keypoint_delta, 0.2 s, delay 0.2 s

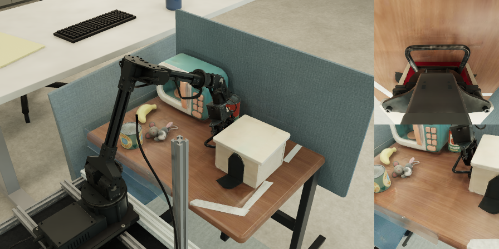R 105 671 901, 20 96 -19, 65 2 76, 34. Camera 734, 0 58 82, 100 0 0

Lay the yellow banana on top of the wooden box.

R469444523475506498512501523
